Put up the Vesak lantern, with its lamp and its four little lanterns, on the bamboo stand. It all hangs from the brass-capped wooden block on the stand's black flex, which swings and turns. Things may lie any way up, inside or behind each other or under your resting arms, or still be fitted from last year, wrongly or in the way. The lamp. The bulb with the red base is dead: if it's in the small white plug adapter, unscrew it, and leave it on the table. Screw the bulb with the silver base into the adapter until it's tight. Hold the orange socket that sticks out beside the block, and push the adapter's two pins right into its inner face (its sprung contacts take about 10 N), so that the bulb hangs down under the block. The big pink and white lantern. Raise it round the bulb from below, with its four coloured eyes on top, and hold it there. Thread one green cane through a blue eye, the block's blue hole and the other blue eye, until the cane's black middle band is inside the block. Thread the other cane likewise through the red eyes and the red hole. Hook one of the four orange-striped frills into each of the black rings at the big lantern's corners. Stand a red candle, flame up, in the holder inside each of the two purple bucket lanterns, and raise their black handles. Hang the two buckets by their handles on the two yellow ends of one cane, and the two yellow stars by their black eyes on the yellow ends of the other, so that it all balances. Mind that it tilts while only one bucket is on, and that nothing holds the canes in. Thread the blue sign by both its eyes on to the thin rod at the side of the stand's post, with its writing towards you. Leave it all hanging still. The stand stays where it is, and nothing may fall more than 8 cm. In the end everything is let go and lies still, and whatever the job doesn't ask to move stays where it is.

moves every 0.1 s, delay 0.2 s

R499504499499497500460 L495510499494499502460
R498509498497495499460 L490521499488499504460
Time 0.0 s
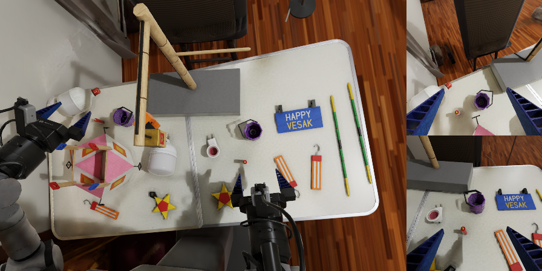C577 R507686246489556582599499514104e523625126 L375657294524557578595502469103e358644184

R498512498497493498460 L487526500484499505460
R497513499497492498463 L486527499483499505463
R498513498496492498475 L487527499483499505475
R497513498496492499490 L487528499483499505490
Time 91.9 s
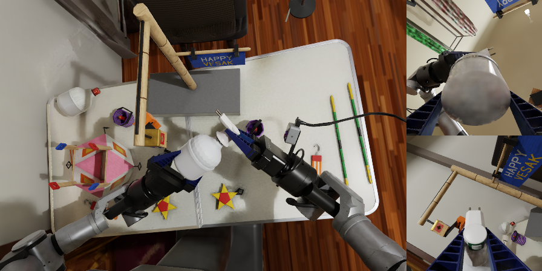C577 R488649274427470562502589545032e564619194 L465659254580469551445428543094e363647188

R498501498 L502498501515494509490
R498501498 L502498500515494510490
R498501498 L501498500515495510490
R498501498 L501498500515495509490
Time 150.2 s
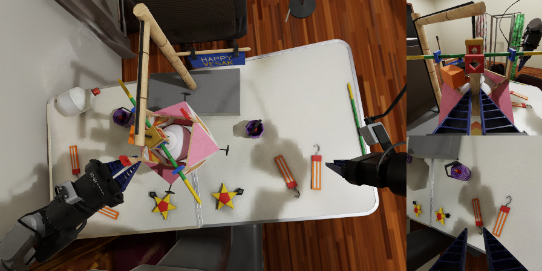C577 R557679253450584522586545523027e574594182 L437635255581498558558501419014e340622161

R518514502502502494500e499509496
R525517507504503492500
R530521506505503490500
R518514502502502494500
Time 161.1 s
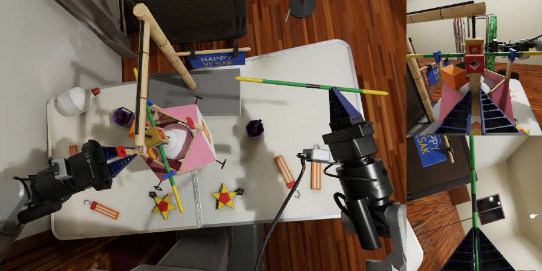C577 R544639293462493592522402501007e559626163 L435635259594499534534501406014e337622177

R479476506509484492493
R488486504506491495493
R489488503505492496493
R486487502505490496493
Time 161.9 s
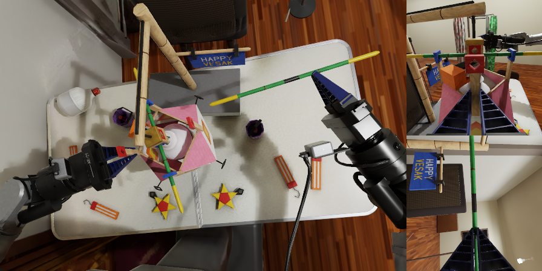C577 R532625296435486574507401488007e565621177 L435635259594499534534501406014e337622177

R493493501502495499493
R495495501502496499493
R495495501502497499493
R495495501501497499493
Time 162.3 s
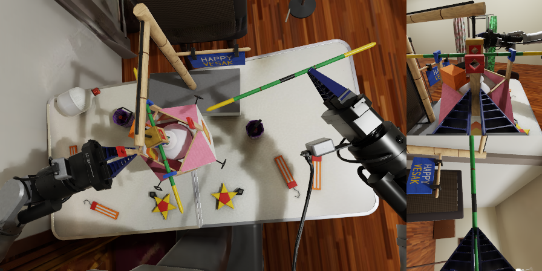C577 R530622297430485570506401485007e566619181 L435635259594499534534501406014e337622177

R495496500501496499493
R496496500501497498493
R498497500
R498498500
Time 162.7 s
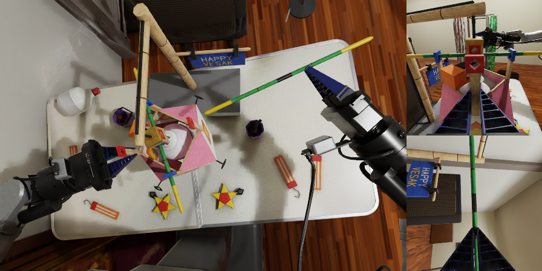C577 R528620297427486567504401483007e566619183 L435635259594499534534501406014e337622177

R498499500e498504502
R498499499
R499497499
R499498499
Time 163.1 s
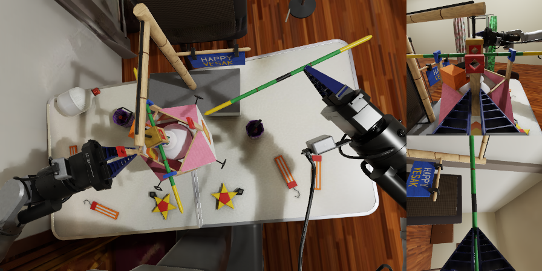C577 R528621298427486567503401484007e566619183 L435635259594499534534501406014e337622177

hold
hold
R496500500500498501493 L500499499500498500490
R494501501 L500499498500497500490
R494503502500498501493 L500499497500496501490
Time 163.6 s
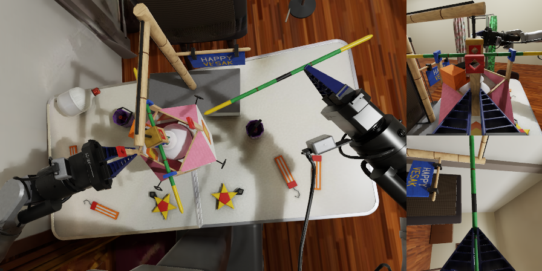C577 R527620297426486566504402483007e566619184 L435635259594499535535500406014e337622177

R496502501
R496502501 L500498499
R495502501499499501493 L500498499500498501490
R494503502 L500498498500496501490
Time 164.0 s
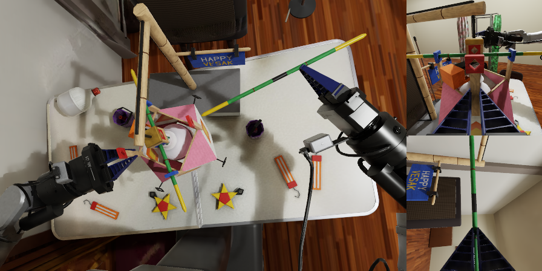C577 R526621298425485565505402483007e565620185 L435635258592500539539501408014e336621174

R495502501 L500498498500497500490
R497502501
R498500500
hold
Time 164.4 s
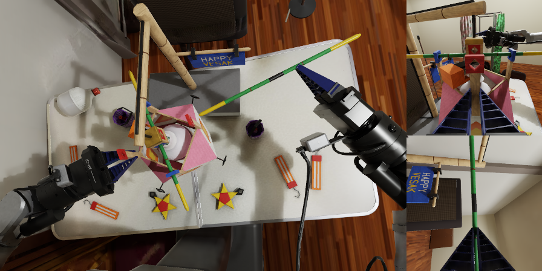C577 R524622299425485564506401484007e565621186 L435635258591500542542500409014e336621173

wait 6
R499501499
R498502498
R497502498
R496501498
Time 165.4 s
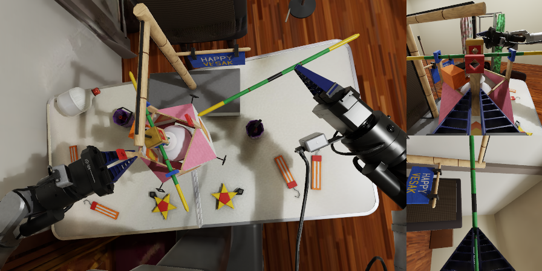C577 R524622298425485564506401484007e565621185 L435635258591500542542501409014e336621172

R496500498
R496500498
R497500498
R497500498
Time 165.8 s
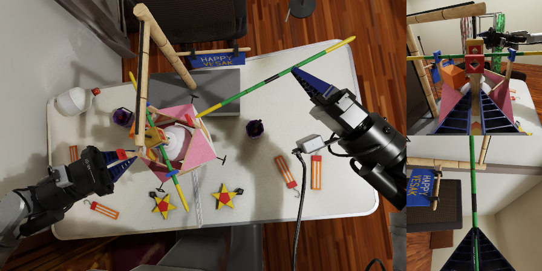C577 R522622298425485564506401484007e565621184 L435635258591500542542501409014e336621172

R496500498
R495500498
R495499497
R495499497
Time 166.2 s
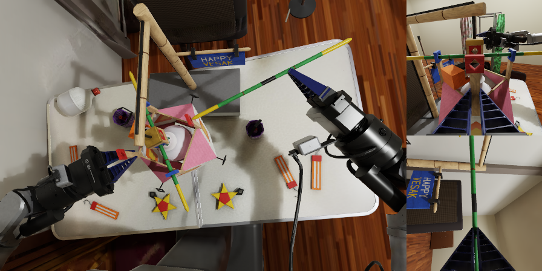C577 R520622297425485564506401484007e565621183 L435635258591500542542501409014e336621172

R495500497
R496500498
R496500498
R495500497
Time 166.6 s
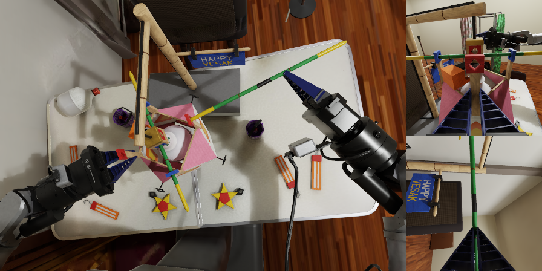C577 R518622296425485564506401484007e564622182 L435635258591500542542501409014e336621172

R495500497
R495499497
R495499497
R495500497
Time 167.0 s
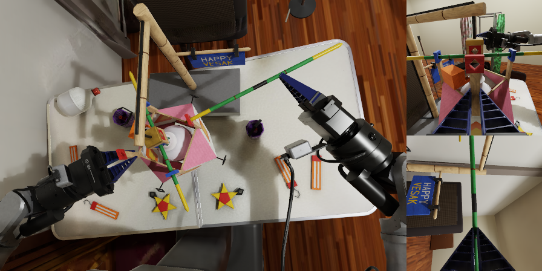C577 R516622295425485564506401484007e564622181 L435635258591500542542501409014e336621172

R498500499
hold
hold
hold
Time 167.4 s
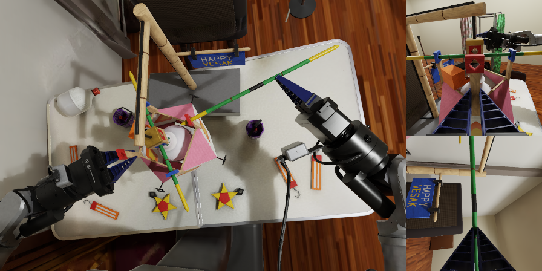C577 R514622294425485564506401484008e564622180 L435635258591500542542501409014e336621172

R493499497500499500508
R485499494
R480498491
R480499490500499499500
R483500491
R486500493
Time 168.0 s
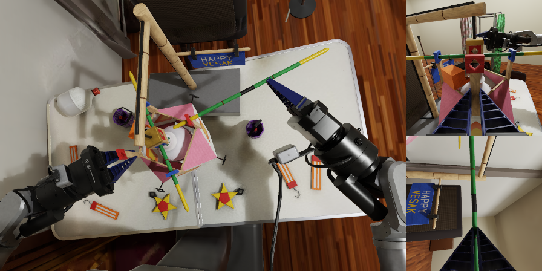C577 R508621291424485563506401484008e564623178 L435635258591500542542501409014e336621172

R488501494
R489501494
R487501493
R484501492
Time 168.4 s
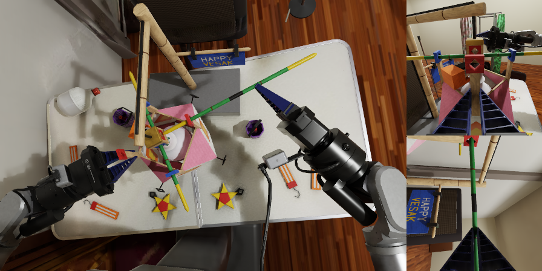C577 R504621290424486563505401484008e563623176 L435635258591500542542501409014e336621172

R483501491
R486501492
R488500493
R493500496
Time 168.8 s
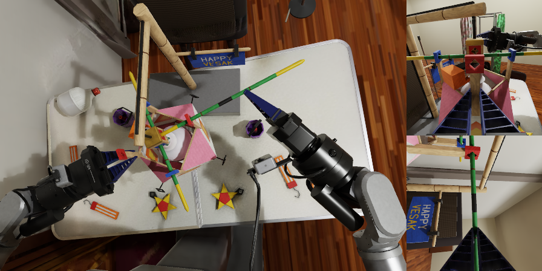C577 R498621287424486563505401484008e562624174 L435635258591500542542501409014e336621172

R494500496
R494501496
R493501496
R493501497
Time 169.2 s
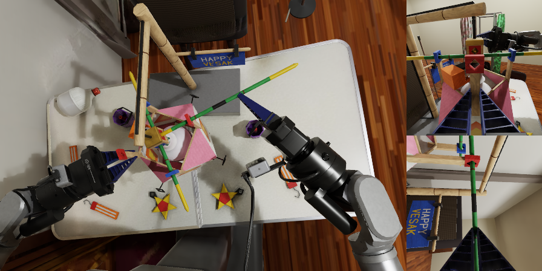C577 R495621286424486563505401484008e562625173 L435635258591500542542501409014e336621172

R493501497
R494501496
R496501497
R497500498
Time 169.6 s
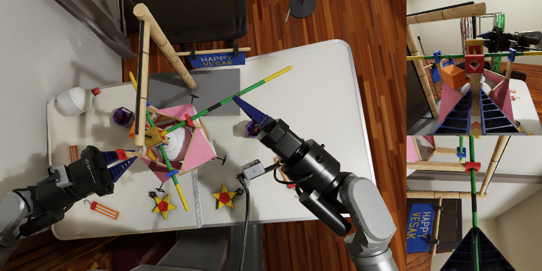C577 R493622285424486563505401484008e562625173 L435635258591500542542501409014e336621172

hold
hold
hold
hold
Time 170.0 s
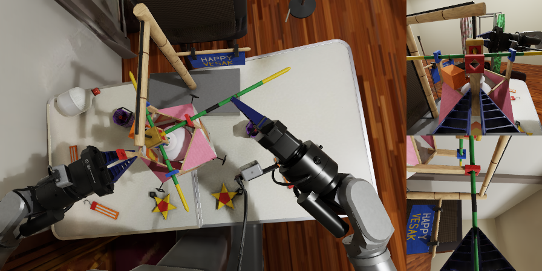C577 R492621284424486563505401484008e561625172 L435635258591500542542501409014e336621172

R500501500500499500514
R500501500500499500512
R501501501500500500508
hold
hold
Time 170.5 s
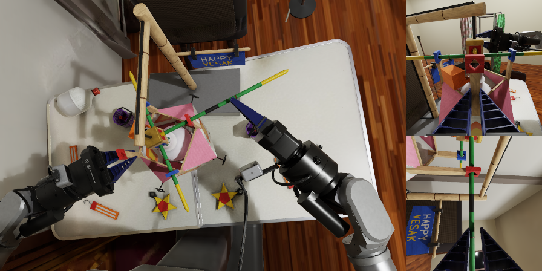C577 R492622284423486563506401484019e561625173 L435635258591500542542501409014e336621172

hold
R510500506500500500520
R520500510500500500520
R530499516500501500512
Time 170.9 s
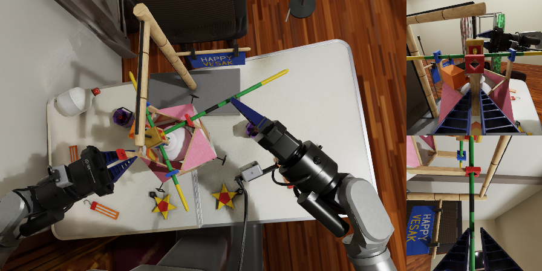C577 R493622284423485562506401484028e562625173 L435635258591500542542501409014e336621172

R533498517
R523498513
R522499512500501500495
R527498514500500500495
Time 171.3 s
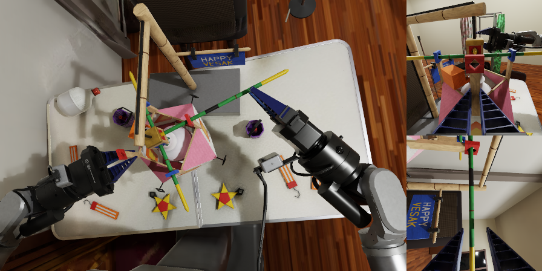C577 R505622290423485563506401484039e563623177 L435635258591500542542501409014e336621172

R530499516500501500495
R525498514501501500495
R514499508500500500495
R506499503500500500495
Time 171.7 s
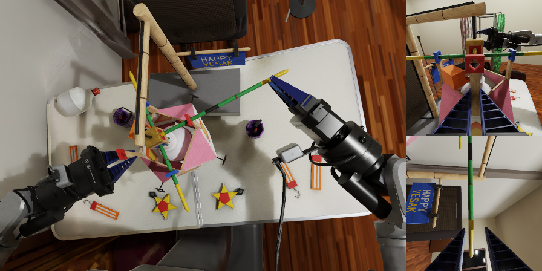C577 R514621294423485563506401484032e564622181 L435635258591500542542501409014e336621172

R501499500500500500495
R501500501500500500495
R501500501500500500495
R501499500500500500495
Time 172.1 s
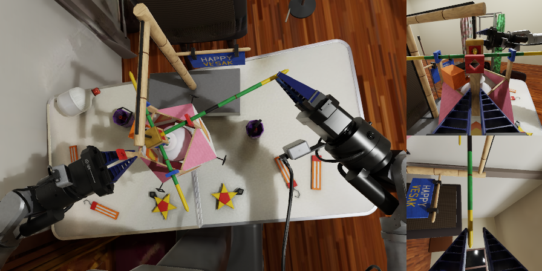C577 R515621295423485562506401484026e565622182 L435635258591500542542501409014e336621172

R500499500500500500495
R500499500500500500495
R500499500500500500495
R500499500500500500495
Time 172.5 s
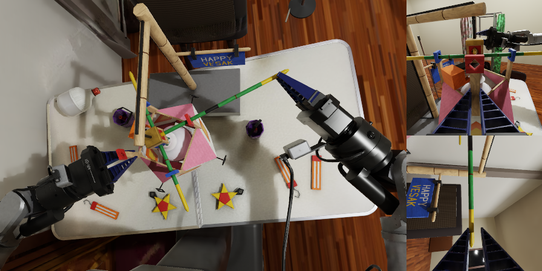C577 R515621295423485563506401484019e565621182 L435635258591500542542501409014e336621172

R500500500500500500495
R500500500500500500495
R500500500500500500495
R500500500500500500495
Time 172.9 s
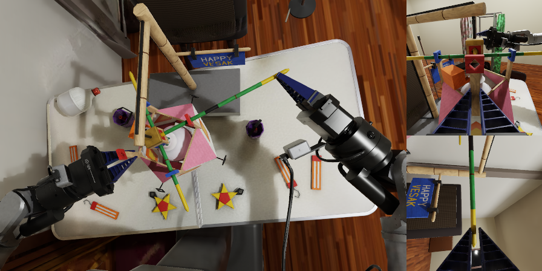C577 R515621295423485562506401484012e565621182 L435635258591500542542501409014e336621172

R500500500500500500495
R500500500500500500495
R500500500500500500495
R500500500500500500495
